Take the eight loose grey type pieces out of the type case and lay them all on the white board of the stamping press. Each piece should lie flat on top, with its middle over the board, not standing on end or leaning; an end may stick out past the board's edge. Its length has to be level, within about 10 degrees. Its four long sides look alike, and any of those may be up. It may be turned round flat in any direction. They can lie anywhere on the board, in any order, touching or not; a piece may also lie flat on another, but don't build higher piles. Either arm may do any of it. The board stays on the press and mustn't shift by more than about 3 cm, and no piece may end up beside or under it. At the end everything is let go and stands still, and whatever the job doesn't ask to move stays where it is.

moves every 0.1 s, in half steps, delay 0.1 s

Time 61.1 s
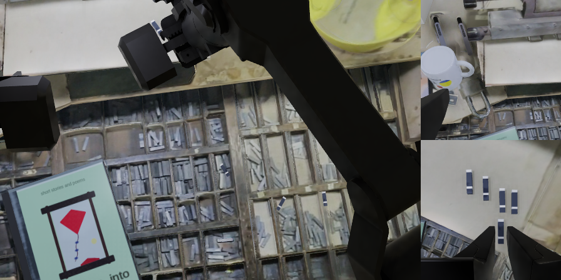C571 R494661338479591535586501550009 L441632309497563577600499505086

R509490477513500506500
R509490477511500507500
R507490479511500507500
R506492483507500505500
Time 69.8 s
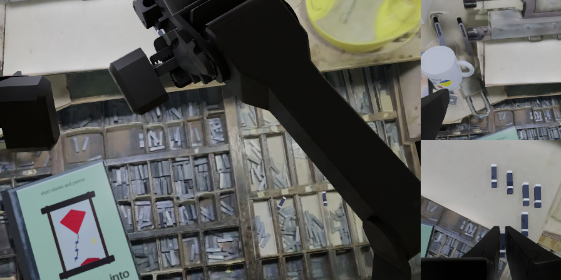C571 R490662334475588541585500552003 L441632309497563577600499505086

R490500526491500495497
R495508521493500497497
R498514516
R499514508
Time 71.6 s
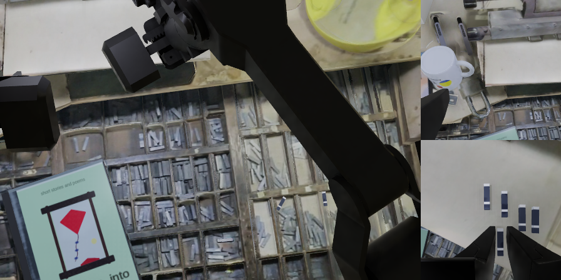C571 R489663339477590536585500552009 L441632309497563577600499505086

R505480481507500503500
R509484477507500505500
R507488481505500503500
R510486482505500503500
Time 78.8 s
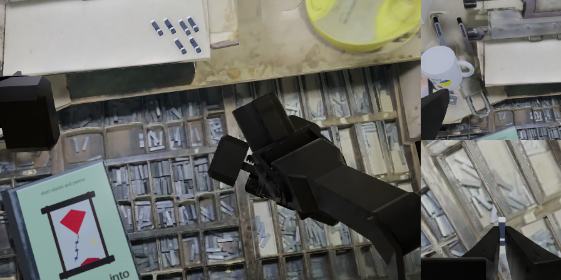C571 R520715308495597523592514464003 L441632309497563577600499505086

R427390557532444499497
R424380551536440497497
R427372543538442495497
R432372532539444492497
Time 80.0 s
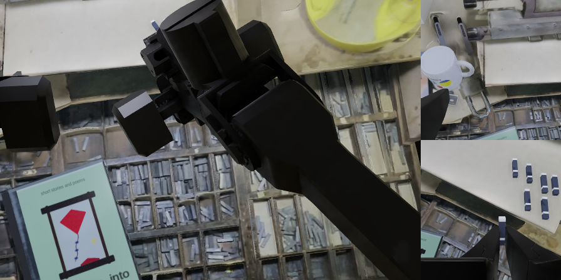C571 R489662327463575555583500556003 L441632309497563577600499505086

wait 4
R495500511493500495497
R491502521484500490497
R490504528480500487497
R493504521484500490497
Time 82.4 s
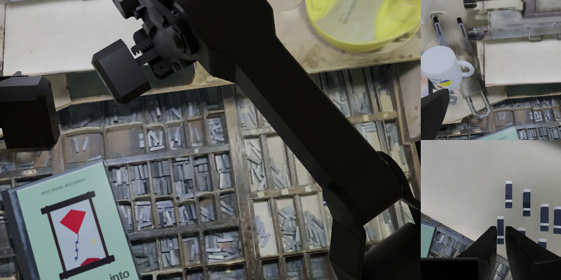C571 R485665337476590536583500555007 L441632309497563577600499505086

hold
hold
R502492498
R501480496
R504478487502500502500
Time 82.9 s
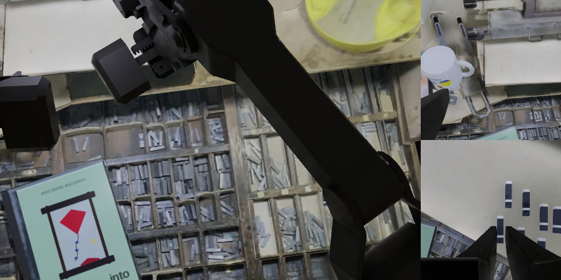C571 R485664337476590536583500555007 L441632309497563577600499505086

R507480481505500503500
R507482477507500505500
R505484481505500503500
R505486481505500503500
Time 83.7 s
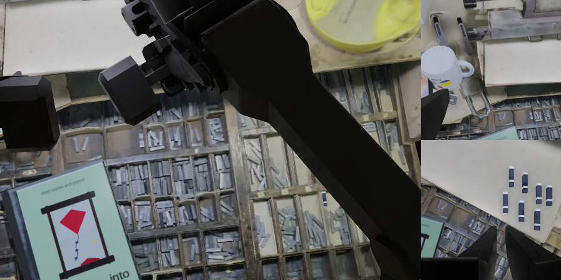C571 R488657329471586542583501556007 L441632309497563577600499505086

R509482477507500505500
R507486481507500503500
R503494492
hold
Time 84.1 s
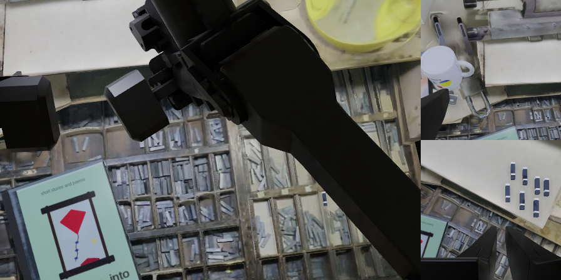C571 R490654325469584545583500556007 L441632309497563577600499505086

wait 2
R504506501498502500500
R517526508496506499500
R534556513492510497500
R551582517490514497500
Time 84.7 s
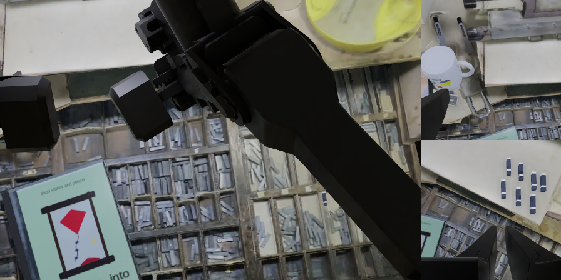C571 R492657326471584545584501554007 L441632309497563577600499505086

R567604515487518496500
R580620507483520496500
R594630495481522497500
R602636479481524497500
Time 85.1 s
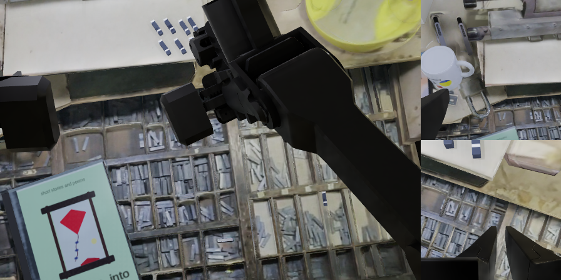C571 R507677327479589540591503542007 L441632309497563577600499505086

R604634463481526497500
R604624449482526499500
R598614437482524501500
R587600431482522501500
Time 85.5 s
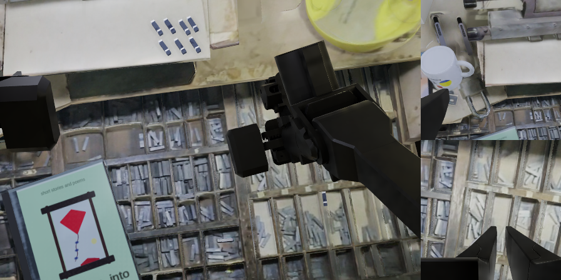C571 R528703318487594531597505525007 L441632309497563577600499505086

R573582429484520500500
R557564435488518500500
R541548448490512501500
R524528468494508501500
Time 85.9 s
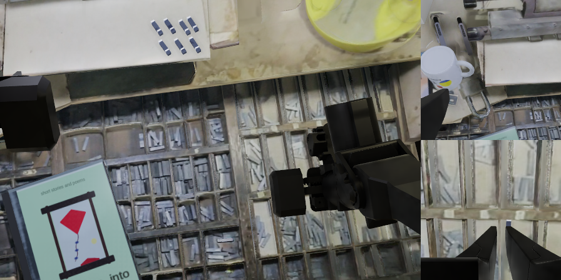C571 R541717305490597523599507510007 L441632309497563577600499505086

R508510487
R501502496
hold
hold
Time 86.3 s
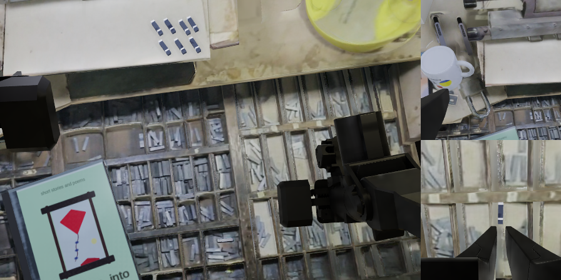C571 R543719302490597522599508508007 L441632309497563577600499505086

hold
R499508506
R498518514
R498522516
R498520514
R499512510500498500500
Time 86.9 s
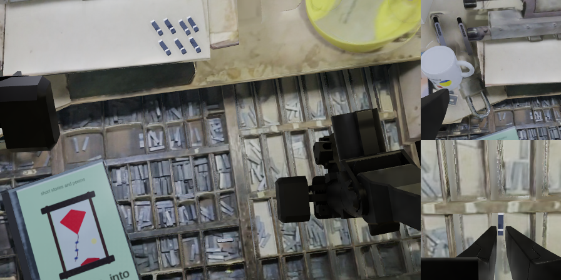C571 R543722304490597522599508508007 L441632309497563577600499505086

R499512506
R501516504
R500512502
R500508502
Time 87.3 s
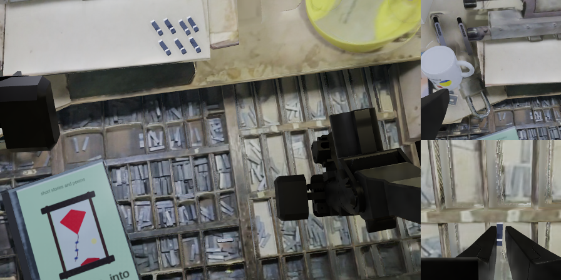C571 R543725305490597522599508508007 L441632309497563577600499505086

R500512500
R498510500
R500508500
R500504500
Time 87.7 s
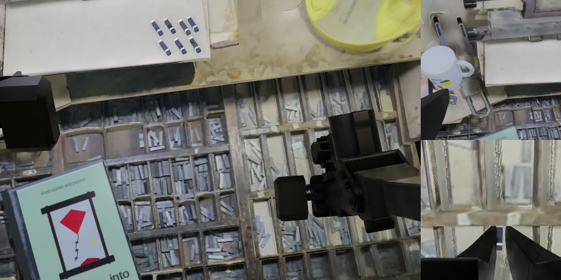C571 R543727306490597522599508508007 L441632309497563577600499505086

hold
R500500500500500500493
R500500500500500500493
hold
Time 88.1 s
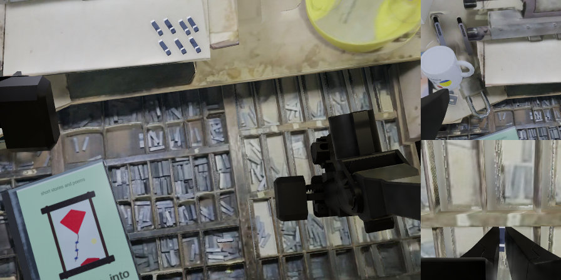C571 R543727306490597522599508508003 L441632309497563577600499505086

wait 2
R500492498
R500484498
R502476498
R502472498
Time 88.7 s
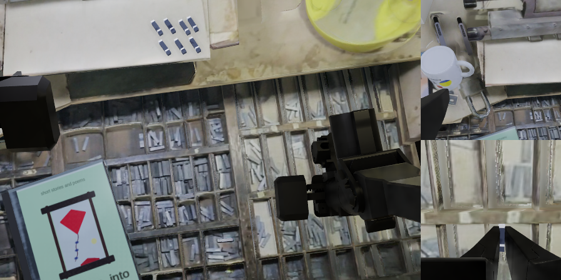C571 R543725305490597522599508508003 L441632309497563577600499505086

R502474498
R500486498
R500496500
hold
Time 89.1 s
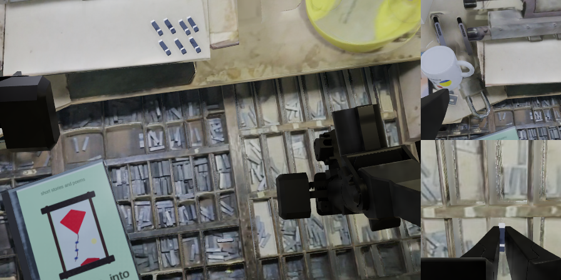C571 R543721305490597522599508508003 L441632309497563577600499505086

hold
R493494507502498500497
R473476526506492499497
R449452552512484500497
R421424570518478501497
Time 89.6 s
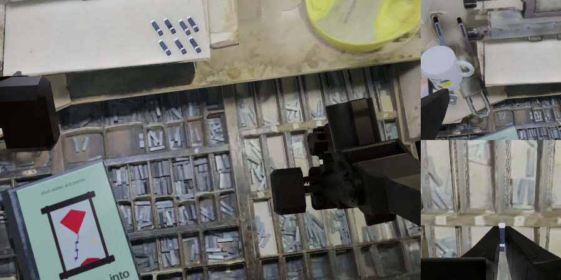C571 R541720307490597523599508511003 L441632309497563577600499505086

R397400573522472501497
R378378568526470500497
R366362553527468502497
R361352534527468504497
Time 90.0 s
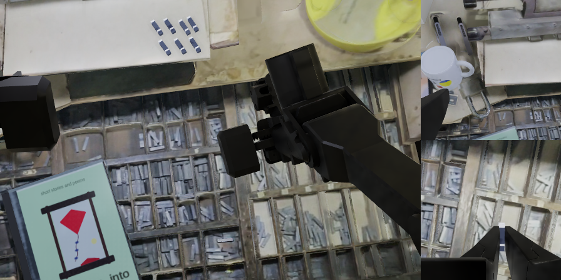C571 R518699323482592536594505532003 L441632309497563577600499505086

R367352513525468506497
R380360495523472507497
R403378484519476505497
R428406480515482504497
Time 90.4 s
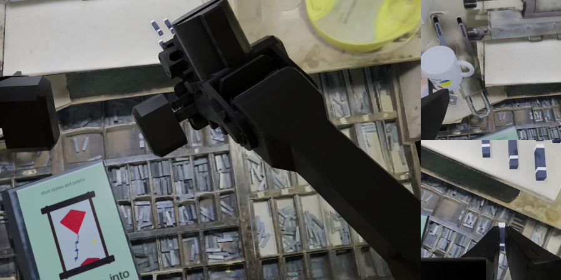C571 R492671326470583546585502553003 L441632309497563577600499505086

R460446486508490503497
R485478494
hold
hold
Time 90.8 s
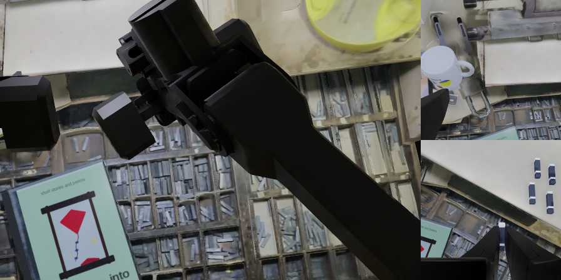C571 R484661324465580548581501558003 L441632309497563577600499505086

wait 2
R497500510496500499497
R491500521493500495497
R490500528493500495497
R490502528493500495497
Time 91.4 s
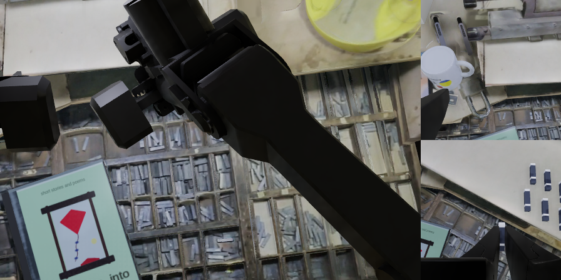C571 R484661327467582546582500557003 L441632309497563577600499505086

R493504519493500497497
R491502520493500495497
R489502524493500495497
R490500528493500495497
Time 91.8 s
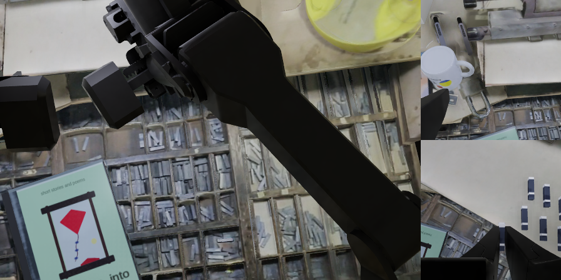C571 R482662332470585542582500557003 L441632309497563577600499505086

R490502526493498495497
R491502520493498497497
R494508513
R496514513
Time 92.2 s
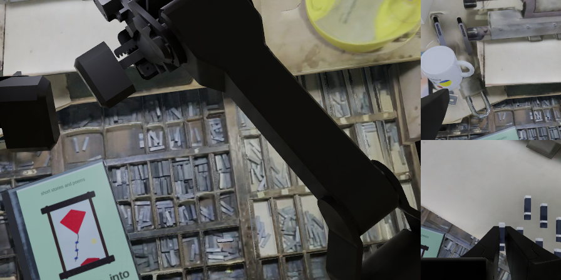C571 R480662336472588539581500558003 L441632309497563577600499505086

R499514508
R501510504
hold
hold
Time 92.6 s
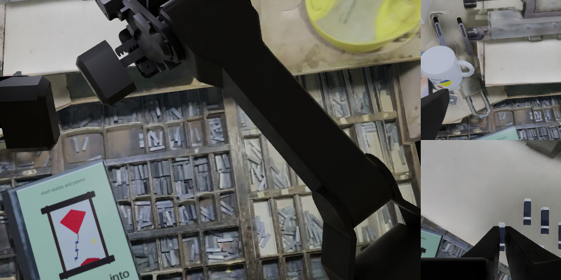C571 R480664338472588538582501558003 L441632309497563577600499505086

R500500500500500500514
R500500500500500500508
R500500500500500500507
R500500500500500500495
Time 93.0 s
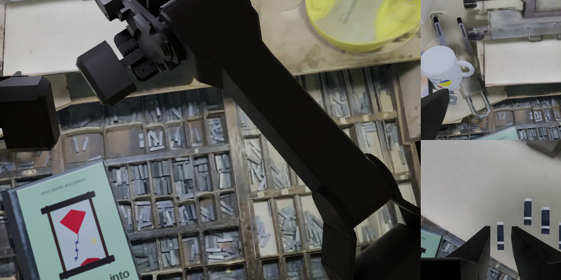C571 R480665338472588538581501558012 L441632309497563577600499505086

hold
hold
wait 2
R499490496
R499480494
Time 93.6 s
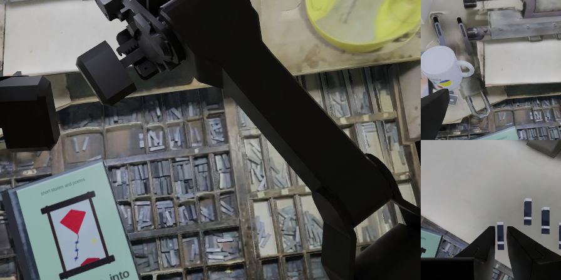C571 R480664338472588538581501558009 L441632309497563577600499505086

R509480493
R519490489
R523498489
R517498490
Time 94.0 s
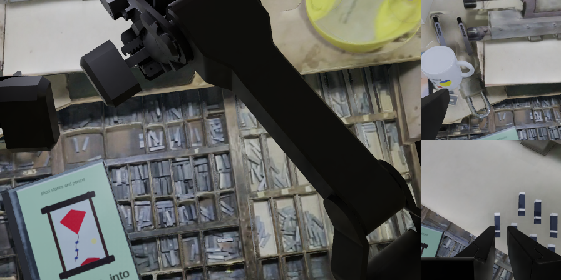C571 R483661336472588538582501558009 L441632309497563577600499505086

R516490488502500500532
R518486487500500500532
R521484489500500500518
R523484489
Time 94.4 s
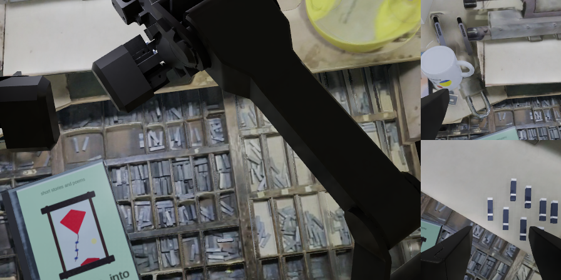C571 R486659334472588539582500558043 L441632309497563577600499505086

R522486487
R522484487
R515490490
R505494495
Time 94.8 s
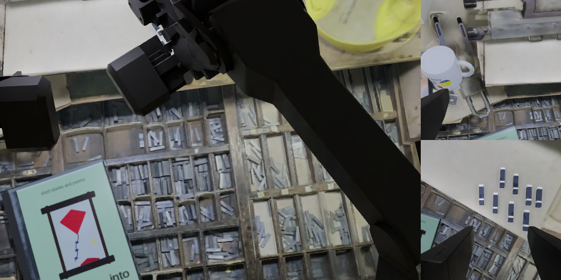C571 R491656331472588539582500558041 L441632309497563577600499505086

hold
hold
hold
hold
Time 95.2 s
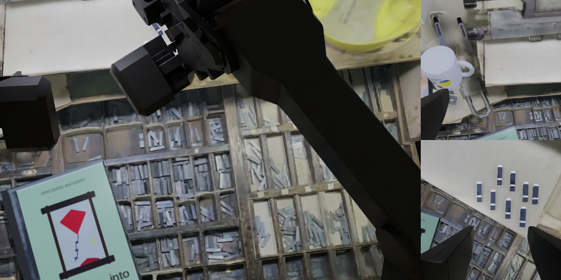C571 R491655331472588539582501558041 L441632309497563577600499505086

hold
hold
hold
hold
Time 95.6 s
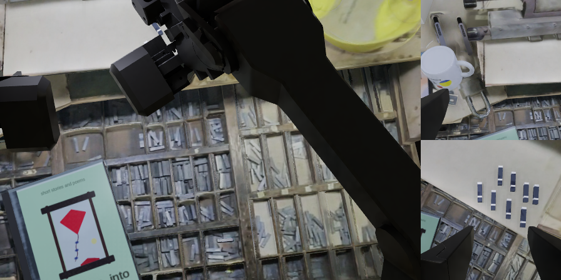C571 R491655331472588539582501558041 L441632309497563577600499505086

hold
hold
hold
hold
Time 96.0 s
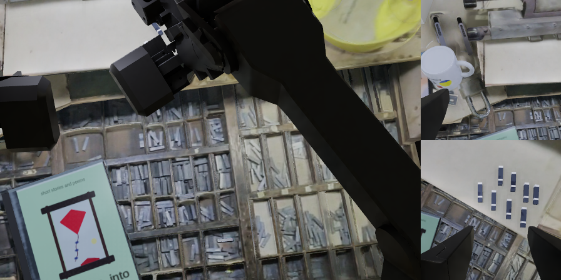C571 R491655331472588539582501558041 L441632309497563577600499505086

done
